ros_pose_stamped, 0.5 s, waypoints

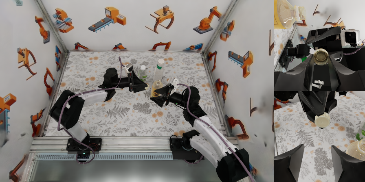R 225 -101 221, 45 89 -8, 88 -46 -12, 55. L 265 -49 242, 11 -99 1, -1 0 100, 28. Camera -167 5 945, 50 -1 -87, 0 -100 1
right_pose: {position: {x: 0.2251, y: -0.1014, z: 0.2215}, orientation: {x: -0.646, y: -0.347, z: -0.557, w: 0.390}}
right_gripper: {position: 0.0546}
left_pose: {position: {x: 0.2650, y: -0.0490, z: 0.2420}, orientation: {x: 0.704, y: 0.033, z: 0.042, w: 0.708}}
left_gripper: {position: 0.0285}

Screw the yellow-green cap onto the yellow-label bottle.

right_pose: {position: {x: 0.2398, y: -0.0958, z: 0.2400}, orientation: {x: -0.612, y: -0.349, z: -0.612, w: 0.361}}
right_gripper: {position: 0.0541}
left_gripper: {position: 0.0234}
